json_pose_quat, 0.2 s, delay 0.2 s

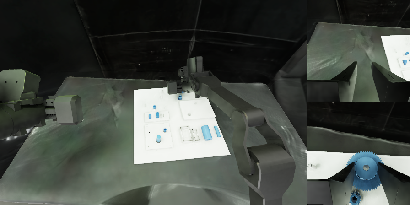R 621 -137 60, 67 11 -73, 17 -98 0, 30. L 352 253 267, 75 0 -66, 2 -100 2, 21. Camera 153 -3 551, 59 2 -81, 2 -100 -1
{"right": {"position": [0.621, -0.137, 0.060], "rotation": [0.030, -0.926, -0.082, -0.367], "gripper": 0.030}, "left": {"position": [0.352, 0.253, 0.267], "rotation": [0.007, 0.912, 0.014, 0.409], "gripper": 0.021}}

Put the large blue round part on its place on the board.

{"right": {"position": [0.612, -0.034, 0.060], "rotation": [0.057, -0.917, -0.153, -0.364], "gripper": 0.026}, "left": {"position": [0.352, 0.254, 0.267], "rotation": [0.007, 0.912, 0.015, 0.409]}}
